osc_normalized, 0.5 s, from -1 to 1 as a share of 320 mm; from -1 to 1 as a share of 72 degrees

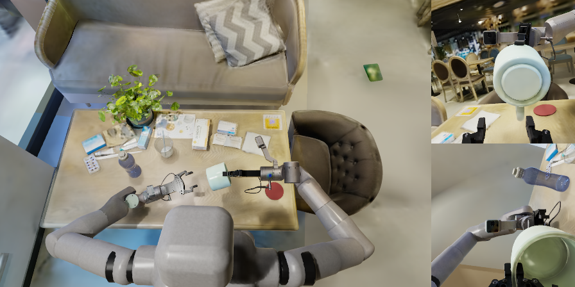R 333 -54 278, 1 100 -7, 25 -7 -97, 6. L 336 89 188, 32 -93 17, -92 -35 -19, 52. Camera -7 -39 1275, 43 2 -90, 1 -100 -2

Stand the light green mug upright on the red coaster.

[0.015, -0.235, -0.177, -0.443, -0.008, -0.149, 1.00, 0.007, 0.232, 0.066, 0.235, 0.267, 0.155, -1.00]
